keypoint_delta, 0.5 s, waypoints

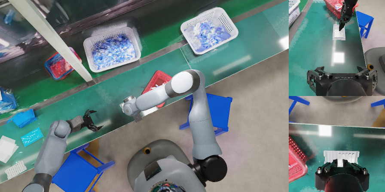R -95 1281 231, -12 97 23, -89 0 -46, 16. L -287 1254 134, 50 82 27, 47 0 -88, 103. Camera 1303, 0 98 22, 100 0 0

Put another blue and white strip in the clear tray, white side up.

R579424543496505483505505456 L500500500500501500500501500
